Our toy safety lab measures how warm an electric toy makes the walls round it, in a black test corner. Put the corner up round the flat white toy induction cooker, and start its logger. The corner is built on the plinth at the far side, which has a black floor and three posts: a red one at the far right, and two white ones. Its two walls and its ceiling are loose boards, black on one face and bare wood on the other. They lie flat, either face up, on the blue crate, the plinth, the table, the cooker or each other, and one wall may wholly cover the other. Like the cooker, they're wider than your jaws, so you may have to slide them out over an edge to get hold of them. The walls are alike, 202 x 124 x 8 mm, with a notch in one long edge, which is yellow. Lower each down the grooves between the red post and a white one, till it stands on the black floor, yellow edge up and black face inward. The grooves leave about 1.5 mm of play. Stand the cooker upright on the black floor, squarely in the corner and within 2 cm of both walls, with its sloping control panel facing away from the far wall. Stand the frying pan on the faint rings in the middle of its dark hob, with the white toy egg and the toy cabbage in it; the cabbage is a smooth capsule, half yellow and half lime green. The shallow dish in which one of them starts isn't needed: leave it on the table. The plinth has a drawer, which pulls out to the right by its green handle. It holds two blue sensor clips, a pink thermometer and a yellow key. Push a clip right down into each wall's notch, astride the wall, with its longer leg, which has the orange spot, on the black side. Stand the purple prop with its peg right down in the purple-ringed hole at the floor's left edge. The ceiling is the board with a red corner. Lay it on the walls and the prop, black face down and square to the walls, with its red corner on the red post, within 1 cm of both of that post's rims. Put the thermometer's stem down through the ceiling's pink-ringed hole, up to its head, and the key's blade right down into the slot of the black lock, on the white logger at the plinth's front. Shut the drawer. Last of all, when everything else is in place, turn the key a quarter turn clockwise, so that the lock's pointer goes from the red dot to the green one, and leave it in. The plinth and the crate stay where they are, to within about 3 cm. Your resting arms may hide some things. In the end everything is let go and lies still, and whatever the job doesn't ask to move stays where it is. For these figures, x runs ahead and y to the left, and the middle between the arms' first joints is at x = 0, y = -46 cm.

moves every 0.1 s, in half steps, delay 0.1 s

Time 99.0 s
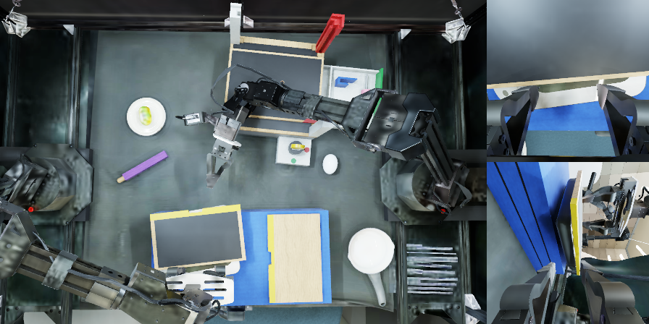C586 R486685247459516410492401486032 L482685203500600503600500501063

R491472496498500507500
R495470497498500507500
R496470499500500508500
R498470499500498508500
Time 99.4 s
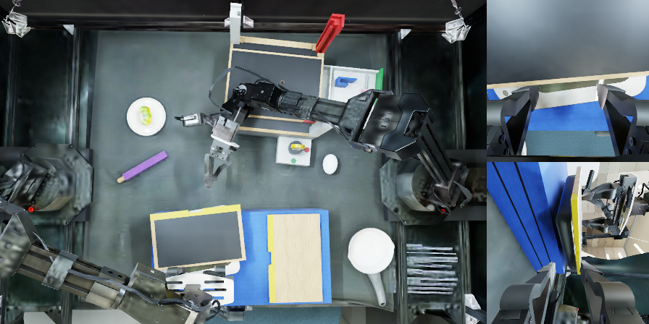C586 R485685247458515410491401488032 L482685203500600503600500501063

R498470499500498508500
R498474499501498506500
R498478499
R500482498
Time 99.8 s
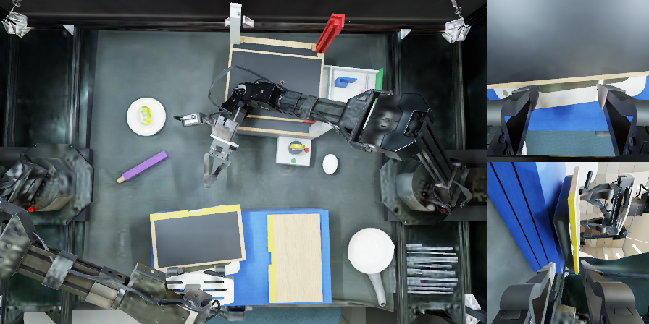C586 R484684247459514410493401488032 L482685203500600503600500501063

R500484498
R500492500
R500496500
hold
